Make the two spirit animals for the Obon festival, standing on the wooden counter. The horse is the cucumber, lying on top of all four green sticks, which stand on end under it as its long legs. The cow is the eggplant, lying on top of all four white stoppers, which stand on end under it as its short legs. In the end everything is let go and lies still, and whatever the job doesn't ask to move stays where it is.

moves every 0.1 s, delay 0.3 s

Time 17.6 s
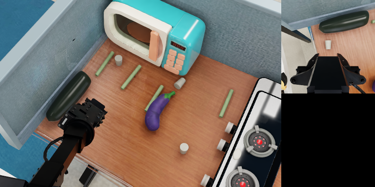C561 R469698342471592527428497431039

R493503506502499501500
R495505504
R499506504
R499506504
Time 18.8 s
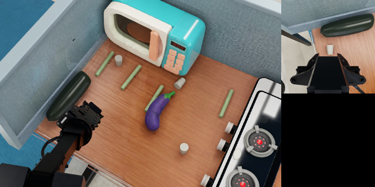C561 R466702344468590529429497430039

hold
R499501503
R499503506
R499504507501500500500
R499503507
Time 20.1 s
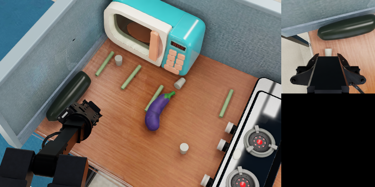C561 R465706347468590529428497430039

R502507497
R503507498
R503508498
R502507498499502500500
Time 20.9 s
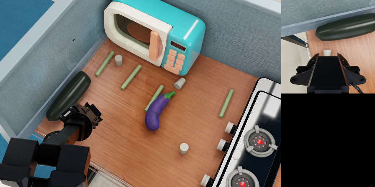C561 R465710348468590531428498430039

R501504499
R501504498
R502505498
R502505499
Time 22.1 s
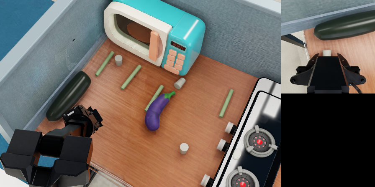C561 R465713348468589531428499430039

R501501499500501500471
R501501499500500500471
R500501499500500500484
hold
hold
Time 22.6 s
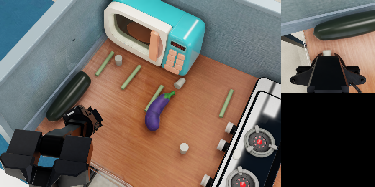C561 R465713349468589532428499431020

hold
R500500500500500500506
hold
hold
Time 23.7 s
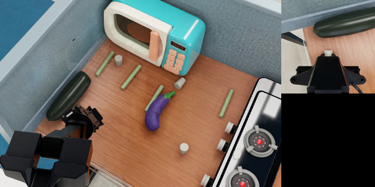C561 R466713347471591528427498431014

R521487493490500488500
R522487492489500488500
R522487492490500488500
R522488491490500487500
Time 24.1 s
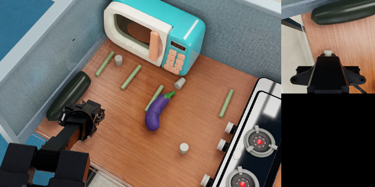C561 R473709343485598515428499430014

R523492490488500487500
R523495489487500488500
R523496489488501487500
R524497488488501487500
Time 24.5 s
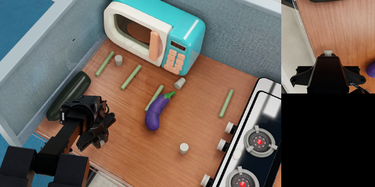C561 R482706337503600497429500429014

R523496488488500487500
R524496489488501487500
R524496489488501487500
R524496488487501486500
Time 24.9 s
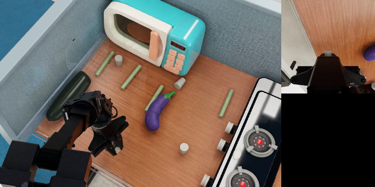C561 R491705332521596480431500428014

R524496487487501486500
R523496488488500487500
R524496488488500487500
R524496488488501486500
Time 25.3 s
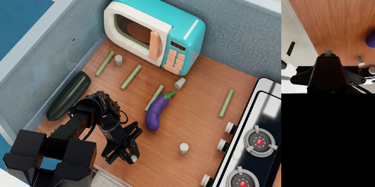C561 R501705326538585464432500427014

R524496488488501486500
R523495488488501486500
R523495488488501486500
R521496490489501487500
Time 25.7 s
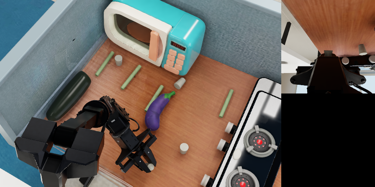C561 R510704321554569451433499426014

R514497493493501491500
R511499496496501494500
R512500497497500494500
R512501497497500494500
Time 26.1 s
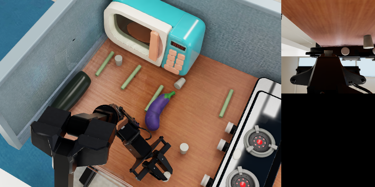C561 R519704316564550442433498425014

R507499498498501496500
R505499498499501496500
R506500499500501496500
R506500499499501496500
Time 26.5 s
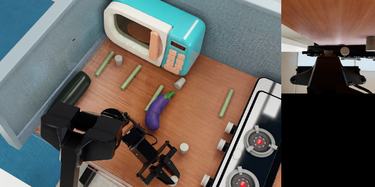C561 R522705315567544440434498425014

R505500498499501496500
R505501498499501497500
R504500498499502497500
R503498500500502497500
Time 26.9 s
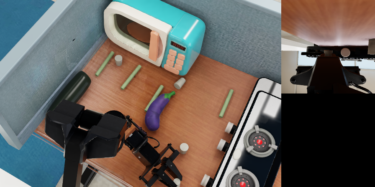C561 R524707313568541439434498425014

R503497501
R502496502
R502496502
R503496501
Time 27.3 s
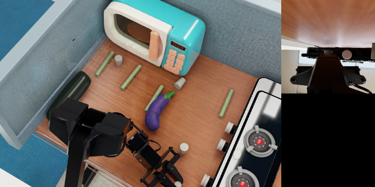C561 R524708312568540438433497426014

R502496502
R502497502
R501498501
hold
hold
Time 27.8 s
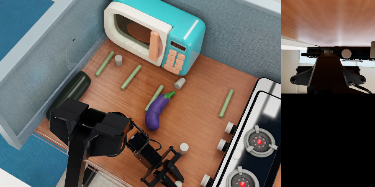C561 R525707313568539438433499426014

hold
R501502500
R502505500499501500500
R502506500
R501506499
R500506498
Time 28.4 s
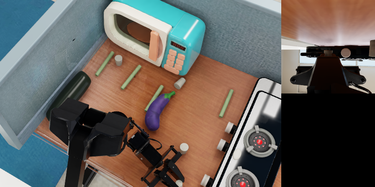C561 R525707313568539438433500426014

R499506498499501500500
R499506499498501501500
R499504499499500501516
R500502499499500501516
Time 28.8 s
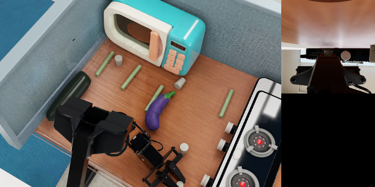C561 R526709313568538437432499427014

R500501499499500501510
R499501499
R499502499
hold
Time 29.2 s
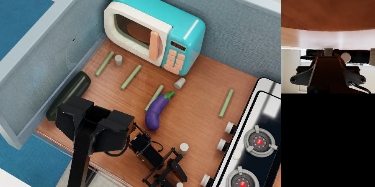C561 R526710313567537436432498427028

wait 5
R496494504501500500500
R492489508
R493487511504502501509
R494487515508503501509
R498488517512506500505
R501490517515508501500
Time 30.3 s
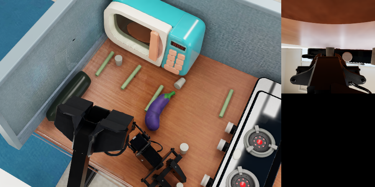C561 R524709313566538435430497428031

R502491518517509501500
R502492518517510500500
R502491518517510499500
R502491518517510500500
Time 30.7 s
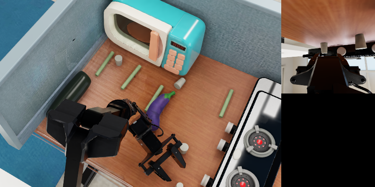C561 R523705319559549436424507435038

R502490518517510500500
R503491519517510500500
R503492519517510501500
R503493519517509501500
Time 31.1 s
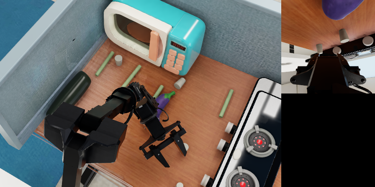C561 R523702326550562439416519450038

R502496519516509500500
R502499519516510500500
R502501520516509501500
R503501520516509501500
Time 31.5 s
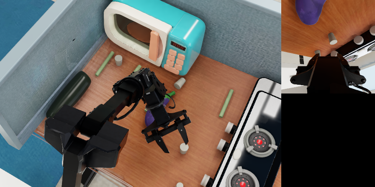C561 R524700333541575447409527467038

R502501520516510501500
R502501519516510501500
R503500519515509500500
R503500520515509500500
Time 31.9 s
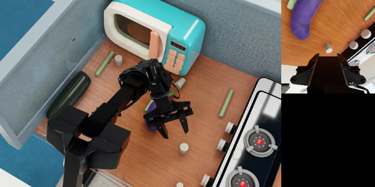C561 R524700341533585460406531487038

R502500520516510501500
R502500520516510501500
R503500519515509501500
R503500520515509501500
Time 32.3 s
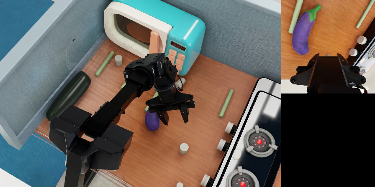C561 R525700349528593475405531507038

R502500519515510501500
R502501519515510500500
R502502519516509500500
R501502519515509501500
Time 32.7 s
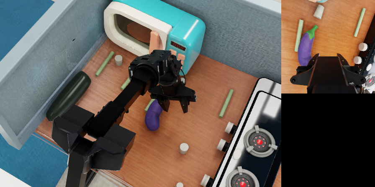C561 R525700356524597491407526526038

R501501519515510501500
R502501520515509501500
R503501520515509501500
R503501519515509501500
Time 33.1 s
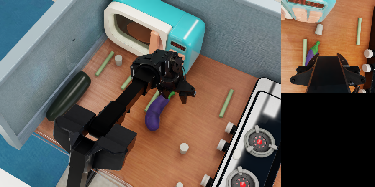C561 R526701363524597507411519542038

R502500512510505500500
R503501509508505500500
R503502511509506500500
R502503508506504500500
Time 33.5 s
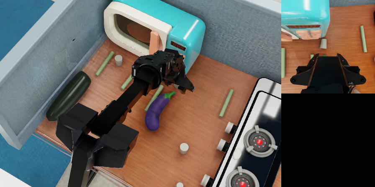C561 R526701372525594525418506556038

R502505505504502500500
R502505506504502500500
R501505505503502500500
R501505502
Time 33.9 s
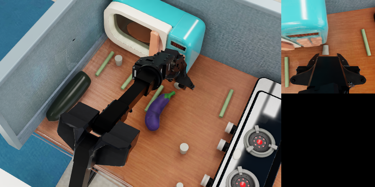C561 R527702375526591531421502562038

R500505502
R500506502501501501500
R500504501
R500502501
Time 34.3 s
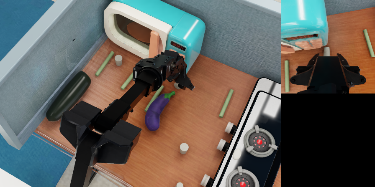C561 R528704376527590534423499563038

hold
hold
R502503502501499499500
R504507504
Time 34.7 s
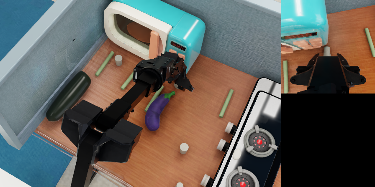C561 R527706376526591533423499564038

R503510502499500500500
R502509501
R502506502
R502505503
R502506503
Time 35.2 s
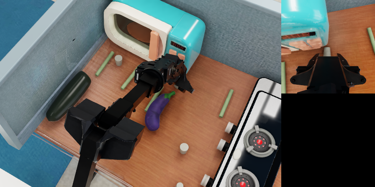C561 R528709377526591533423499564038

R501504502
R501504502
R502504502502500499500
R502503501501500499472
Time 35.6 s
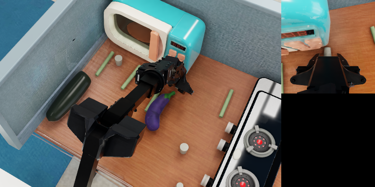C561 R528711377525591533423499564038

R501501500500500499472
R501500500500500500484
hold
hold
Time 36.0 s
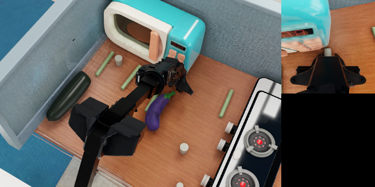C561 R528713378526590534423498564026

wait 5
R498492500499498500500
R495483501498497500500
R493479499496496500500
R493477497493494500500
R494477493489492500500
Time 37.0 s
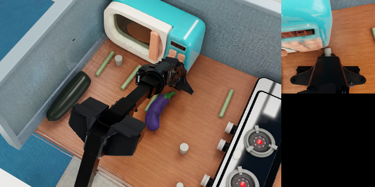C561 R528712378526591533422500562013

R493478492487490500500
R492480490487490500500
R492483489487490500500
R492488485485490500500
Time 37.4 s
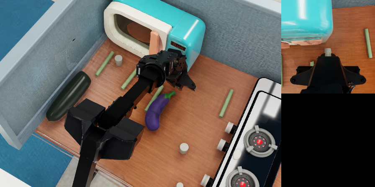C561 R528706374523595522417508555013

R493493481485490500500
R493497480485490501500
R493498478484490501500
R494498478485490501500
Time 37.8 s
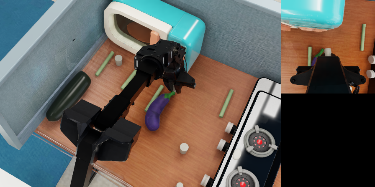C561 R525701368520598505410516541013

R494498478485490501500
R494497477484490500500
R494497478484490500500
R494498478485490501500
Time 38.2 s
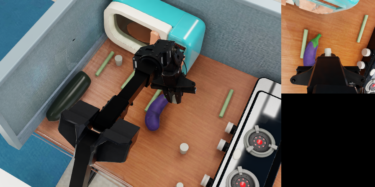C561 R524700360519597487406522525013

R494498478485490501500
R494497478485490501500
R494497478485490501500
R494497478484490501500
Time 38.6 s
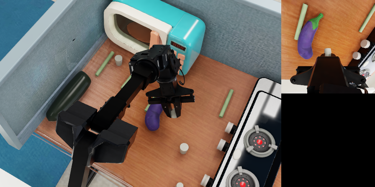C561 R523700350521593469403525507013

R495497478484490501500
R494498478485490501500
R494498477485490500500
R494498478484490500500
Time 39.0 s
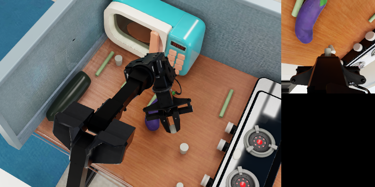C561 R522700341525584453403522488013

R494500479484490501500
R494502479484490501500
R493503477483490501500
R494504478484491500500
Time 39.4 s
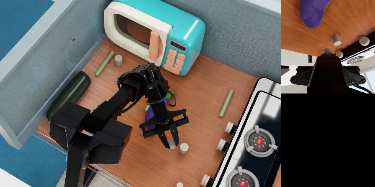C561 R521701332532573440406517471013

R494504478485492500500
R495501487490495500500
R496504489492495501500
R497506489492493501500
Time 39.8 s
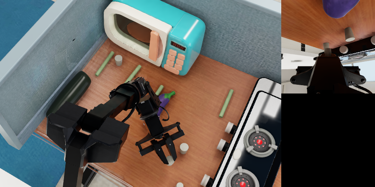C561 R520702323540560431410510457013

R497505491493494501500
R499504493495497501500
R500504494496498501500
R500505494497498501500
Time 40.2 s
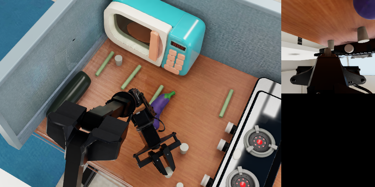C561 R519703318544552427413505451013

R500504496498498501500
R500505497
R501506497498499501500
R501507497498499502500
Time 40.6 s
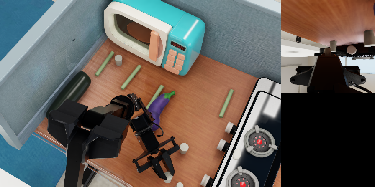C561 R519704316545549426414502449013

R501505498
R500501498
hold
hold
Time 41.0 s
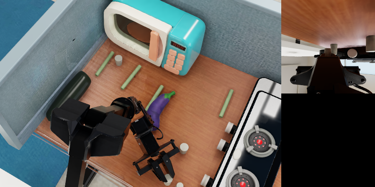C561 R519707315546548425415500448013

R501502498
R502503497500501500500
R501503497
R501504498
R501504499
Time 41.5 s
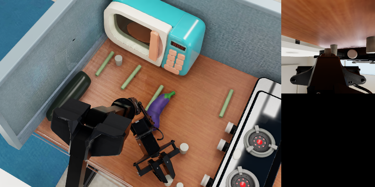C561 R519707315545548425415500448013

R500504499
R500503499
R500503499
R500502499500500500517
